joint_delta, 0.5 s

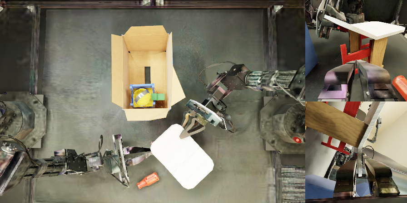R joints -29 19 48 98 82 85, -38 -89 117, -77 63 -9, -34 -30 89, 7. L joints -30 29 45 -42 -71 11, -95 9 67, 18 -97 -13, -98 -18 -1, 0. Camera -11 -10 848, 10 1 -99, 1 -100 -1

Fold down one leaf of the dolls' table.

R517433546522447298498
